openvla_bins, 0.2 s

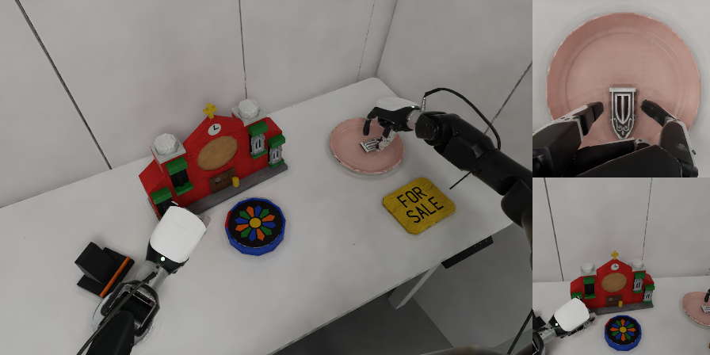R 287 -101 1014, -24 66 71, -36 -74 56, 46, tips -10 117 178, -8 185 179, -9 118 108, -35 125 113, -59 129 105. L -154 124 824, -1 8 100, 61 -79 7, 31, tips 8 123 181, 8 177 179, 12 122 112, 39 125 116, 64 129 106. Camera 789, 0 -60 -80

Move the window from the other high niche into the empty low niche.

128 128 128 129 129 127 129 128 127 128 128 128 128 128 128 128 128 128 128 128 128 128 119 130 133 131 109 149 24 128 128 128 128 128 128 128 128 128 128 128 128 128 128 128
